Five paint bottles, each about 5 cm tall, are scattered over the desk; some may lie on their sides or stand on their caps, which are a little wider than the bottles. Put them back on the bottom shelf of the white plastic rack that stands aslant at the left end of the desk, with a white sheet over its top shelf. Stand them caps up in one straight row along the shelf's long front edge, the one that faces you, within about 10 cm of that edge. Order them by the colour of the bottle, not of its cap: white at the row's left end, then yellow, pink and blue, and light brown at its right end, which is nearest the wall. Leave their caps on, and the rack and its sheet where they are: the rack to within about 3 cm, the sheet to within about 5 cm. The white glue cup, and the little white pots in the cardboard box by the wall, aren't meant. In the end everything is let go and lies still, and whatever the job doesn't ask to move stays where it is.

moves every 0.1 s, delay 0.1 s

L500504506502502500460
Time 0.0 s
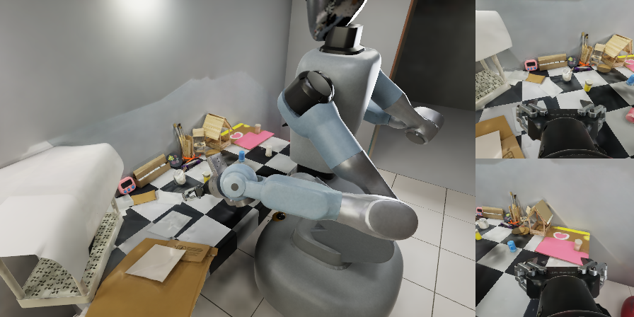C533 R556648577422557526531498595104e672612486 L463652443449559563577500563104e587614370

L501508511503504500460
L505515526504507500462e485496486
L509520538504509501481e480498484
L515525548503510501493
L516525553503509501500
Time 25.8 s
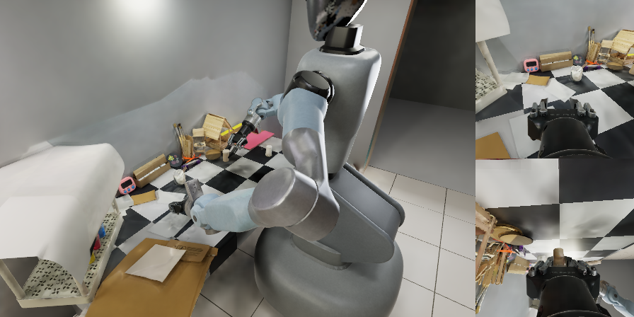C533 R485670523447549431578498438027e613612579 L446670450454550573585501553055e528577340

R471501439501492500490 L535500513500525500500
R473500439501492501490e453505493 L532501512500523500500
R475498437500492501490e452501493 L529503510499521500500
R478500438501493501490 L523505512499515499500
R479500436500494501490 L516508513500511499500e476499508
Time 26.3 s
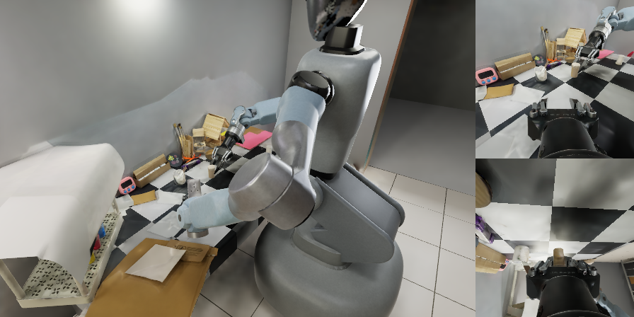C533 R472670491457550425586499450027e590618574 L463670457487550586599501515055e518572341

R483505443500495501490e460502484 L509507511500506500500
R486510452500496501490e464497487 L502506507
R492515473 L501503504
R497515487 L501500502
R498510499
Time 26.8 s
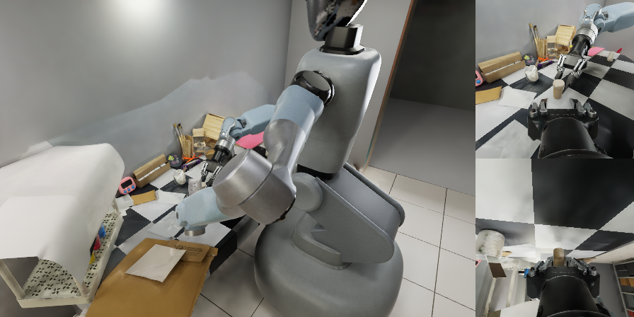C533 R465674468462549422590500456027e574620566 L466672461493550586600501508055e511572344

R500504498e495495502
R499499497e495494503
hold
hold
hold
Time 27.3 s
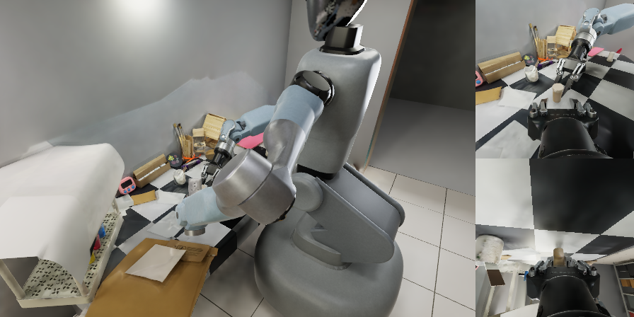C533 R465676468462550422590500456027e573619567 L466672461493550586600501508055e511572344

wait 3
R500503500
R500507500
R501508500
R501507499e494493504
R501504500501500500518e493491505
R501502502501499500518
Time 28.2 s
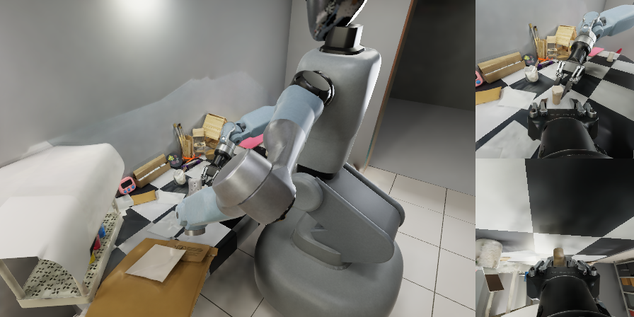C533 R465678467461549422590500455028e572618567 L466672461493550586600501508055e511572344

R501501501501499499514
hold
hold
hold
hold
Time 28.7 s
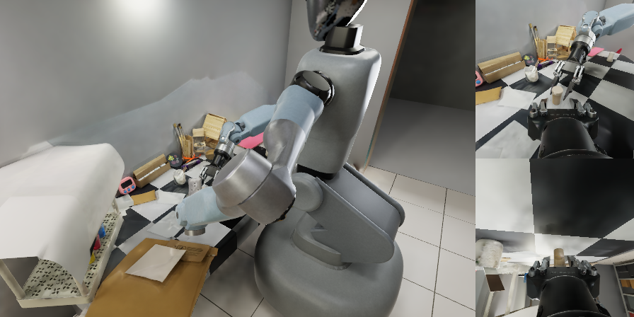C533 R465678468462550422590500456044e571617568 L466672461493550586600501508055e511572344

hold
R502498504
R504495507
R509489517
R513484524
R519482533499501501500 L499505506
R525482535 L497511512
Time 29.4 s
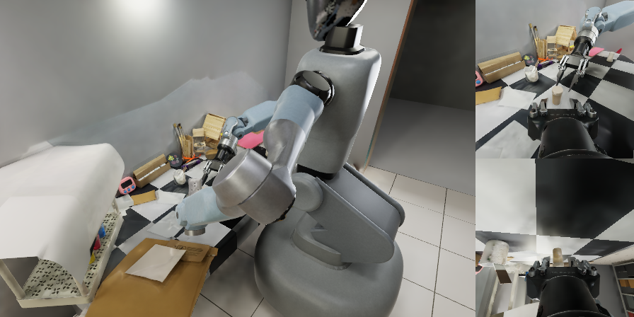C533 R470675476462550422590499456044e577614573 L466673462493550586600501508055e511573344

R531486537499502501513 L497514515
R532487536498503501513 L497514517
R534491535498503501509 L497510515500501500491
R534492534499503501500 L497505512501501500491
R535492534499503501500 L497502506501500500461
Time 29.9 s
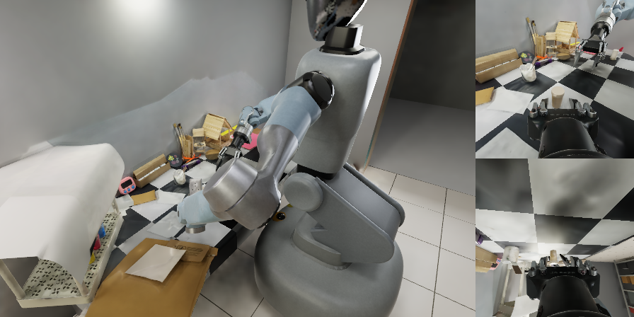C533 R485670496458549423588499452056e598606584 L465678469494550586600500507051e506579347

R535492535499504501500 L499502502500500500466
R535493535499504500500 L500502500500500500477
R535493535499504500500 L500501500500500500487
R534492535500504501500 L500495499500500500487
R534493536500504500500 L500488499500500500487
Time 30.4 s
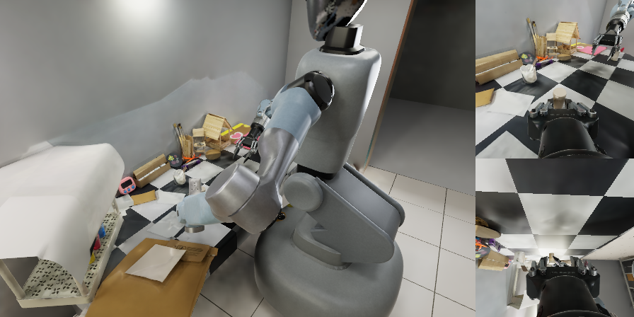C533 R503667515453547426584499446056e620595588 L465678470494550586600500507028e507581348

R534492535500503500500 L494479500500497500490
R534492536501504500500 L489475500500494501490
R534492536501504499500 L474485496501486502490
R534492535500504499500 L462498491502478501490e523517490
R533494536500504500500 L452503478502470501490e537529486
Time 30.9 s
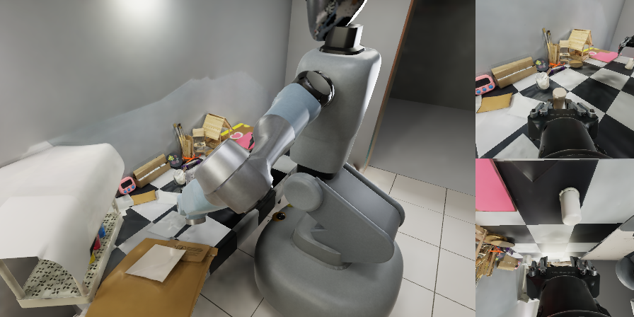C533 R520663534448548429580499440056e638582588 L455670468478549584597502523028e504571347

R535497538500505500500 L446498473502466503490
R535500539501506499500 L450494464501465502490
R537504538501506499500 L455491460501465501490
R535508533501506500500 L458490456501465501490e536532499
R534512532501506499500 L460489455500466500490e533539504
